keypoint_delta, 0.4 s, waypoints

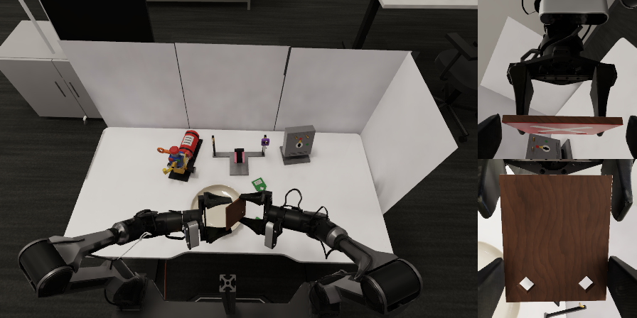R 23 779 340, -94 17 30, 1 -85 52, 78. L -26 762 311, 98 11 16, 0 85 -53, 96. Camera 1028, 1 83 55, 100 -1 0

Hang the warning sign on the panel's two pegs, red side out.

R500500500500495503500506497 L500499500500480513500521487
